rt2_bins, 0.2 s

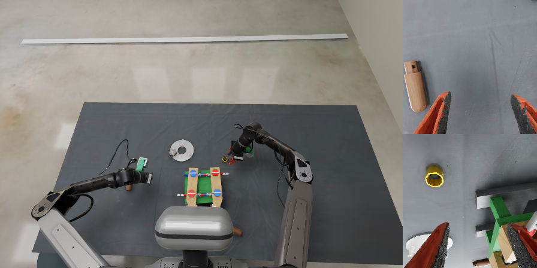R 524 -155 134, -17 34 -93, -98 -1 18, 52. L 430 266 133, 35 -9 -93, -20 -98 2, 54. Camera 52 -24 1212, 50 1 -87, -1 -100 -2

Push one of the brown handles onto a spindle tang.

0 128 128 128 125 123 133 120 127 134 125 128 128 130 113
